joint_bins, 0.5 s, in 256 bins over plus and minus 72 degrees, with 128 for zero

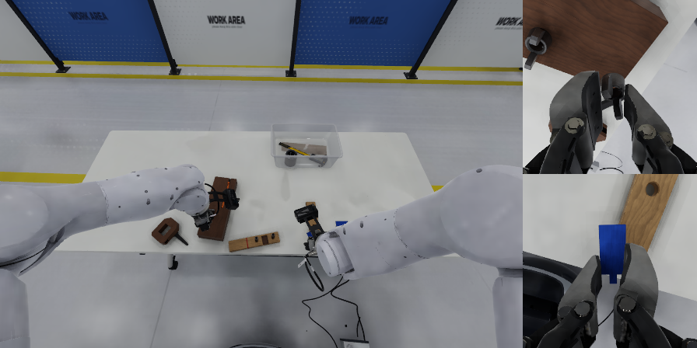R joints 32 -88 -74 -108 72 18 -15, 412 -150 66, 41 8 -91, 34 -94 7, 19. L joints -17 -62 44 -79 0 -21 -49, 449 213 86, -1 0 -100, -93 -38 0, 17. Camera 174 14 808, 56 2 -83, 3 -100 -1

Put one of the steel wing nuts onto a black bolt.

125 117 144 139 144 141 138 32 134 133 116 128 105 170 117 0
